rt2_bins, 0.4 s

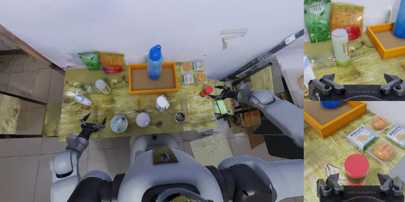R 423 -426 106, 47 46 -76, 70 -71 1, 81. L 300 349 191, 78 -21 -59, -27 -96 -2, 102. Camera 160 34 957, 25 -3 -97, -8 -100 1

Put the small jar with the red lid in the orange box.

0 137 137 113 128 128 127 54 128 128 128 128 128 128 0
